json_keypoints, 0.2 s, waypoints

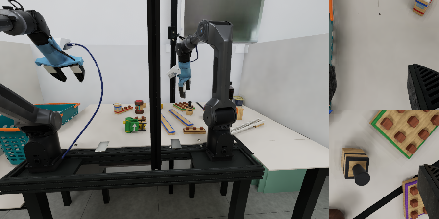R 391 -252 132, 31 -14 -94, 83 -44 34, 79. L 218 272 235, 66 -7 -75, -9 -100 1, 59. Camera -494 -54 318, 95 -8 -31, -9 -100 0
{"right": {"points": [354.4, -235.4, 245.1, 350.0, -230.5, 115.4, 432.8, -273.8, 149.1]}, "left": {"points": [138.8, 280.0, 324.3, 214.4, 232.2, 235.0, 221.8, 311.1, 234.3]}}

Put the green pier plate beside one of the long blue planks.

{"right": {"points": [344.1, -271.0, 242.0, 332.8, -276.2, 112.5, 418.4, -317.5, 145.7]}, "left": {"points": [139.0, 280.0, 324.2, 214.5, 231.6, 235.0, 222.1, 311.5, 234.2]}}
